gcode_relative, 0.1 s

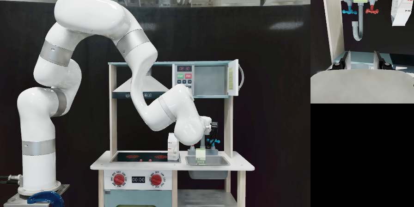R 505 117 163, 20 98 -4, -98 20 0, 44. Camera 385 -857 269, -3 100 -4, 100 3 -1

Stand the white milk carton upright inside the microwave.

G91 G1 X-19.9 Y4.6 Z-14.9 A-2.1 B0.5 C-0.8 S55.3
